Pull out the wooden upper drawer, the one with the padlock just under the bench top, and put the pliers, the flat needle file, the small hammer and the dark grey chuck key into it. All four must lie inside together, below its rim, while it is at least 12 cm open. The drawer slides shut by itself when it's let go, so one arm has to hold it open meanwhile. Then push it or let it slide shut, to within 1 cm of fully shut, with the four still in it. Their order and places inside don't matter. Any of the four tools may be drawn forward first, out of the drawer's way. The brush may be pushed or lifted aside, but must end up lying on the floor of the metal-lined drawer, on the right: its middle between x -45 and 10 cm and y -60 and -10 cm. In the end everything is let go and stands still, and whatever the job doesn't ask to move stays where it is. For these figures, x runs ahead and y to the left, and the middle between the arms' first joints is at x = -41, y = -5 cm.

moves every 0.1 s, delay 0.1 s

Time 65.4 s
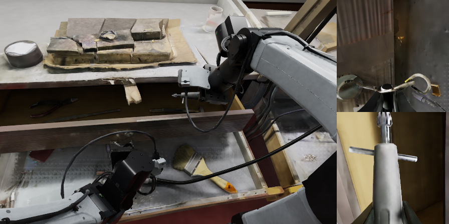C554 R536605340480594528499471596025 L486631307495551586507586449011

R491530508 L501492463505496499490
R493542506499500500490 L501492464505496499490
R496546498496500499490 L500492471505496499490
R498555490492500498490 L500492475506496499490
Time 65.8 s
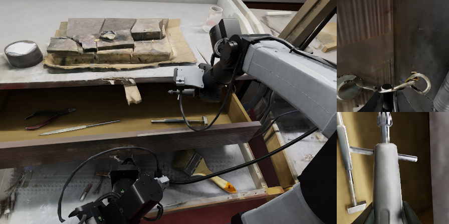C554 R534609345479592534500466594025 L488631295495552585506585448011

R498551492493499499490 L499492480506496499490
R498548492494499499490 L498492482506496499490
R498545490493499499490 L498492486506496499490
R498540490494499499490 L497493490506496499490
